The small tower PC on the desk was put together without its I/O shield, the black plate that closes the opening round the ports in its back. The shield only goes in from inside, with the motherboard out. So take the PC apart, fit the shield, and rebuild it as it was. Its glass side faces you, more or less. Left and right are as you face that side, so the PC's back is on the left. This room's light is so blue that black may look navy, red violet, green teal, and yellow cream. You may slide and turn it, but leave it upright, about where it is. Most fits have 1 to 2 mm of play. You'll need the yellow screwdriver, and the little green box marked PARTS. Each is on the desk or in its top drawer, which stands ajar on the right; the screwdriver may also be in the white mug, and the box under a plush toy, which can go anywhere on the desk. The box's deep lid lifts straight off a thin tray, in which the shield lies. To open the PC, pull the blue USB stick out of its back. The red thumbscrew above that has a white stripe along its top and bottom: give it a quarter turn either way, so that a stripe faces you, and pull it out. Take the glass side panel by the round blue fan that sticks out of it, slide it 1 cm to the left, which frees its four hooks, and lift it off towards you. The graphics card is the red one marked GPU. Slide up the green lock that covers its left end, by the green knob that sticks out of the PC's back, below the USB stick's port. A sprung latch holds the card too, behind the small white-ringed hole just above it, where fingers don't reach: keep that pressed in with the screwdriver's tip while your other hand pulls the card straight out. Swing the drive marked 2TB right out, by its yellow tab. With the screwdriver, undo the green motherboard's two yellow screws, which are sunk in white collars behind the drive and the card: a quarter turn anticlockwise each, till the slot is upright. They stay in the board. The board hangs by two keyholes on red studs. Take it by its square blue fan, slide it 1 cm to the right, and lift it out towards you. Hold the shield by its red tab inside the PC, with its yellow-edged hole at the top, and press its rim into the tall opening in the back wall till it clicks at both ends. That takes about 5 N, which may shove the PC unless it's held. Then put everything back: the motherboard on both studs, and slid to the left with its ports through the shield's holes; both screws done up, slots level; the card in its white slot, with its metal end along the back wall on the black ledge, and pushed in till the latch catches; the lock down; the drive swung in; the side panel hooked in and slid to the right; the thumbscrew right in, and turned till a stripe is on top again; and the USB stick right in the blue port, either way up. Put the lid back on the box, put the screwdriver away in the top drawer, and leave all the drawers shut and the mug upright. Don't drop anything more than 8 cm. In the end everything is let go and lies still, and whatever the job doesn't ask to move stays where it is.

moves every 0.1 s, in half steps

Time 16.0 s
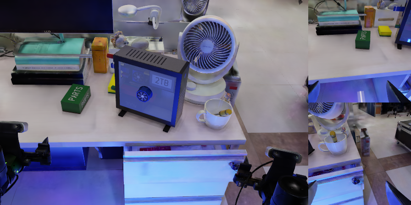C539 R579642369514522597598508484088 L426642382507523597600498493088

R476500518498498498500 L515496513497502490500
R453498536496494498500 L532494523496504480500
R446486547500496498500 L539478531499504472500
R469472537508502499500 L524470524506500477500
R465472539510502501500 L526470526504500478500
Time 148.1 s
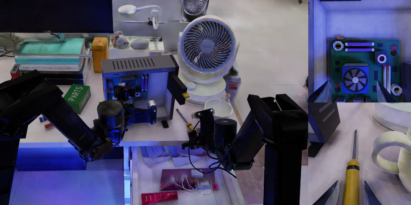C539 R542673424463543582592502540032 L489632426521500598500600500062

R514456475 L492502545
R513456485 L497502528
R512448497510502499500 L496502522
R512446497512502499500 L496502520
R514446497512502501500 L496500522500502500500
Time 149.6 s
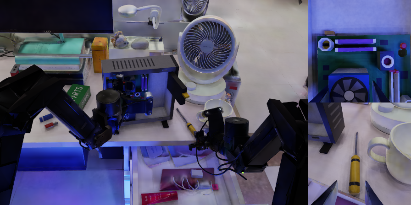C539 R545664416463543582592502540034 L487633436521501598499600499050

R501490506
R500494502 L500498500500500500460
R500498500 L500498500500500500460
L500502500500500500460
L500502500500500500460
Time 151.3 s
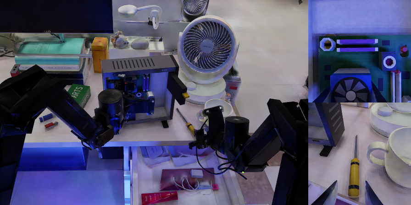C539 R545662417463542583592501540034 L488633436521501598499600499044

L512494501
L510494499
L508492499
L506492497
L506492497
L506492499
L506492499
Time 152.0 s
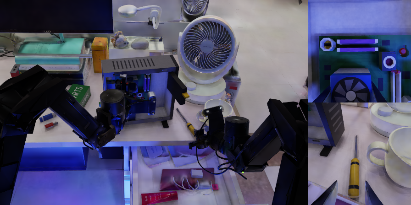C539 R545663417463542583592501540034 L489633436521502598498600498044

L506492497
L506492497
L506492499
L504492500
L504494498
L502496500
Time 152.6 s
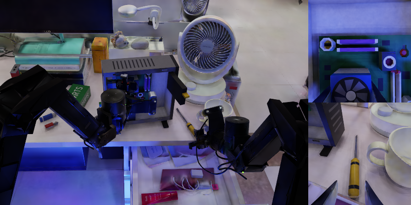C539 R545663417463542583592501540034 L490633436521502598498600499044

L502496500
L502496500
L502496500
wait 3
L502496496
L501498494
L501498492
L497498490
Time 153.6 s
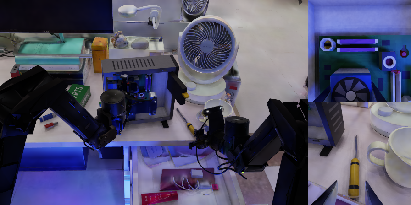C539 R545663417463542583592501540034 L490632435522501598499600499044

L497498490
L497498490
L490500497
L482500504500492502490
L480500506500492502490
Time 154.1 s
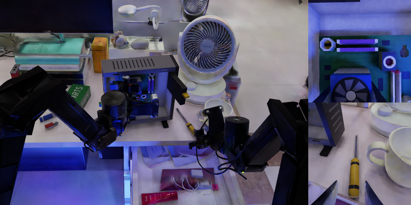C539 R545663417463542583592501540034 L492632433525501597500600500044

L482500506500492502490
L482502504500492502490
L484502503500492500490
L488500503
L494498503
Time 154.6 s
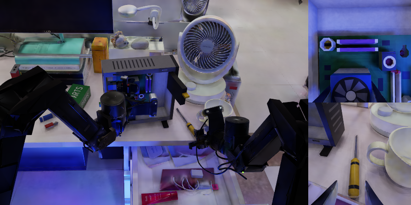C539 R545663417463542583592501540034 L490632433522501598499600500044

hold
hold
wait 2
L509504487
L516508474
L523510450
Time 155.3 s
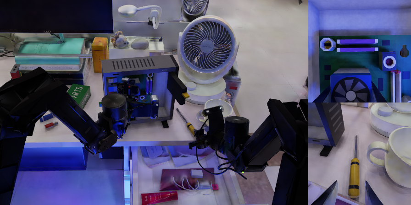C539 R545663417463542583592501540034 L492633430521501598499600500044

L526510435
L519506426498500498490
L509504425
L503506423497496494490
L499506450498496496490
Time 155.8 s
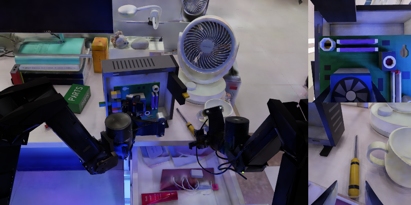C539 R545663417463542583592501540034 L496634413521501598500600499044

L475516466491490489490
L449526469486484479490
L449530473484484481490
L447532475482484482490
L439532473480484478490
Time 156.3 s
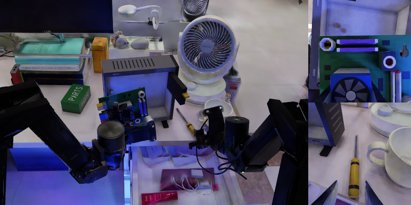C539 R545663417463542583592501540034 L485637406511508599515598491044

L448530479482484482490
L446530483482484482490
L436532482480482480490
L444528485483484486490
L439528490482482484490
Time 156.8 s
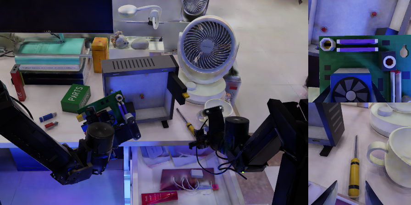C539 R545663417463542583592501540034 L473640402501518598533593482044

L431530490480482480490
L441528491482484484490
L441530493480484484490
L433530494478484482490
L439526496481484486490
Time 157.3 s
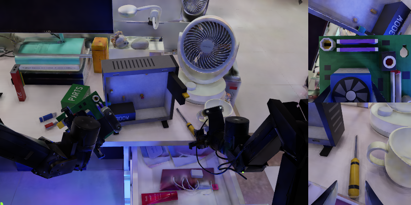C539 R545663417463542583592501540034 L458642401493530595551583477044

L441530495481484486490
L434530498478484482490
L440526500481486486490
L440528500481486486490
L436532502478484482490
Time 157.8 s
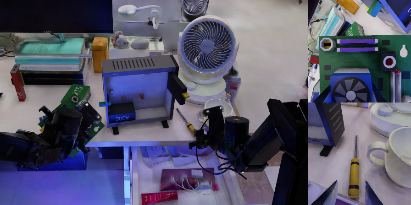C539 R545663417463542583592501540034 L444645402488543589566571475044

L442528501481484486490
L442528503480486484490
L437524510480484480490
L445520509482486484490
L449522509480486484490
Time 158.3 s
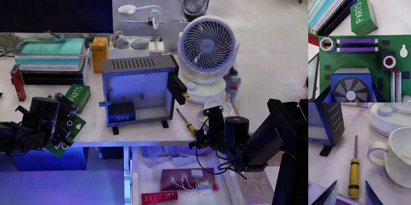C539 R545663417463542583592501540034 L430649405484556582579557477044

L441524513478486480490
L447522511480486484490
L449526511480486482490
L443530515478486478490
L447526513480486482490
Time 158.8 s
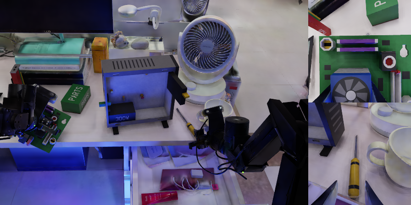C539 R545663417463542583592501540034 L416651410483567572589542482044

L451526515480486482490
L448528519478486476490
L455524514480486480490
L453524514478486480490
L450528519476486476490
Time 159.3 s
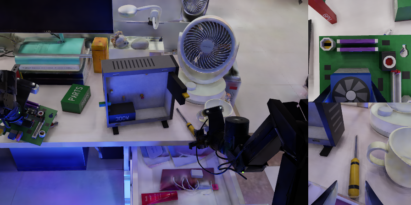C539 R545663417463542583592501540034 L403654416486578562596526489044

L457526514480488480490
L459526512478486478490
L458526520475486472490
L463522515480486478490
L470528507482488480490
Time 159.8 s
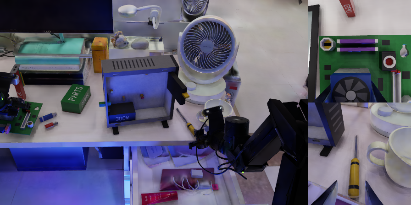C539 R545663417463542583592501540034 L391656422491586551599511499044

L481534508482492480490
L481534508482492482490
L486528503485492485490
L500530496489496489490
L507532491491500491490
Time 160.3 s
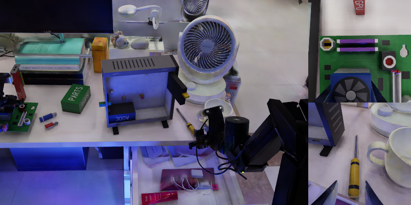C539 R545663417463542583592501540034 L386660426495589545600504505044

L509532489493500493490
L507530489493500495490
L507530491493500495490
L507530491493500495490
L507530491493500495490
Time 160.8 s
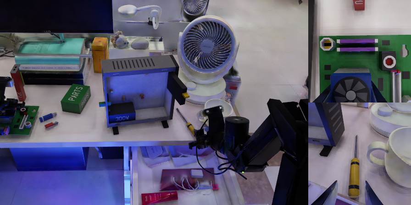C539 R545663417463542583592501540034 L386664426495590544600503505044

L507524491493500495490
L507518489495500494490
L509514489495500494490
L509514489493500495490
L509512491493502495490
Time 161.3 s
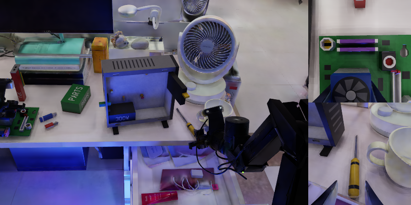C539 R545663417463542583592501540034 L386665426495590544600503505044

L509512491493502495490
L507510493496502496490
L505506493
L502504496
L502504498
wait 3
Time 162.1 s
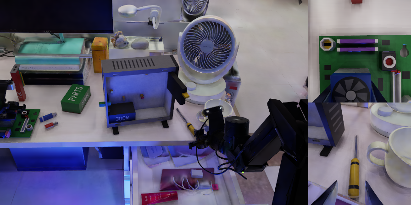C539 R545663417463542583592501540034 L387666425497590543600501504044

L500502498500500500516
L502502498500500500516
L500502498500500500514
L500500498
hold
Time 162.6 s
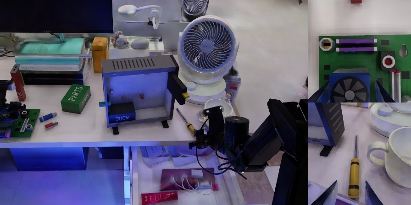C539 R545663417463542583592501540034 L387666425498590543600500504059

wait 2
L501468488
L502438476
L528442493500502500500
L552468517498506498500
L567486526498508498500
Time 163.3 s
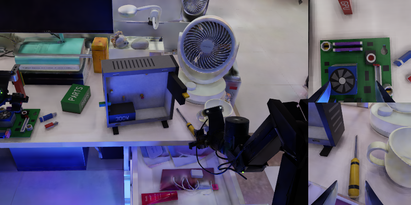C539 R545663417463542583592501540034 L393656425499590544600501501059

L565494528498508498500
L561498532500506498500
L564500536500506498500
L544500524
L542500524500504500524
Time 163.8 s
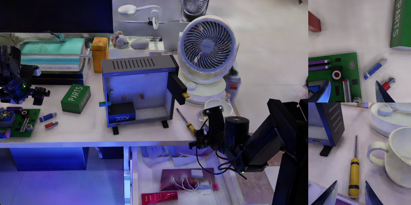C539 R545663417463542583592501540034 L407655433503589545600500494064

L551500529500506500524
L568498538500508500513
L547500526
L540500524500504500500
L549500530500506500500
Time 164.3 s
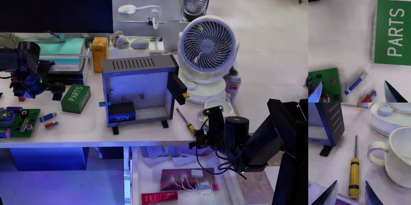C539 R545663417463542583592501540034 L419655440505589546599500488082

L561498534500508500500
L548500524
L534502519498502500500
L530502517498502500500
L530500517
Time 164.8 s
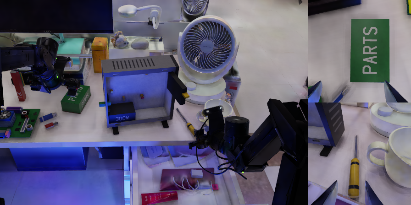C539 R545663417463542583592501540034 L430654446508588546599500483082

L527500512500502500500
L519502510500502500500
L515502511
L515502509
L515502507498502500500
